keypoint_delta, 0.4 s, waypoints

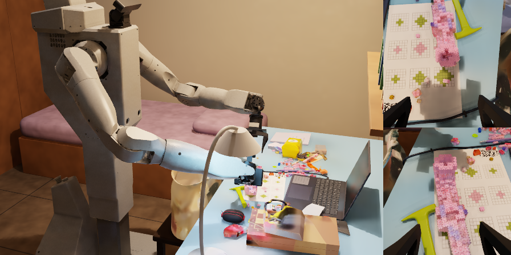R 236 817 1631, 18 53 83, 98 0 -21, 63. L 274 768 1817, -11 85 -51, -98 0 21, 73. Base. Camera 905, 0 34 94, 100 0 0

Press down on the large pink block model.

R499492501486498503509497500 L500500500495499500504499498 B500500500
